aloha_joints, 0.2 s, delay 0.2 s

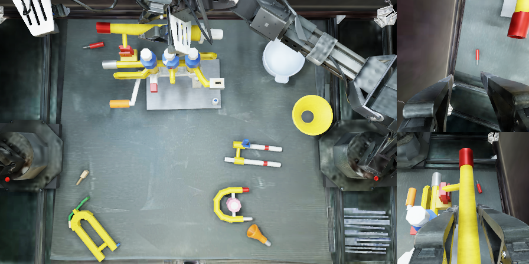R joints -36 24 -22 43 46 -57, 267 100 268, -2 83 -55, 100 5 3, 23. L joints 52 -10 0 5 79 39, 309 256 308, 33 -17 -93, -93 -23 -28, 36. Camera 1 -5 857, 8 -2 -100, 0 -100 2
[0.902, -0.171, -0.007, 0.083, 1.372, 0.673, 0.58, -0.626, 0.414, -0.384, 0.759, 0.803, -0.994, 0.37]

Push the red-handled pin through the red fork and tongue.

[0.949, -0.030, 0.069, 0.064, 1.345, 0.705, 0.59, -0.626, 0.414, -0.384, 0.759, 0.803, -0.994, 0.00]
